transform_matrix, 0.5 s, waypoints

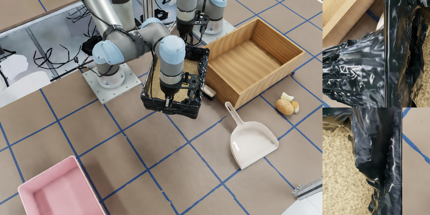R 457 -307 271, -1 1 -100, 67 -74 -1, 7. L 243 -73 273, 0 0 -100, 67 -74 0, 6. Camera 872 -635 1098, -43 30 -85, 57 82 0
right matrix: 0.739 0.674 -0.007 0.457 0.674 -0.739 0.005 -0.307 -0.002 -0.009 -1.000 0.271; gripper: 0.007
left matrix: 0.739 0.674 0.005 0.243 0.674 -0.739 0.003 -0.073 0.006 0.001 -1.000 0.273; gripper: 0.006

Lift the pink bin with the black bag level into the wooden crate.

right matrix: 0.772 0.635 -0.006 0.452 0.635 -0.772 0.006 -0.275 -0.001 -0.008 -1.000 0.270; gripper: 0.000
left matrix: 0.777 0.629 0.006 0.250 0.629 -0.777 0.002 -0.030 0.006 0.002 -1.000 0.273; gripper: 0.000
